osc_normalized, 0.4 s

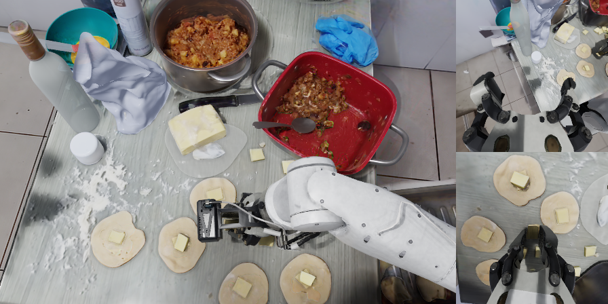R 362 19 44, -5 50 -87, 98 18 5, 25. L 355 440 260, 75 -31 -58, -40 -92 -3, 120. Camera 189 8 815, 39 5 -92, 12 -99 0

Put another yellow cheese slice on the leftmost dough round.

[0.002, 0.000, 0.010, 0.001, 0.000, 0.000, 0.73, 0.000, 0.000, 0.000, 0.000, 0.000, 0.000, -1.00]
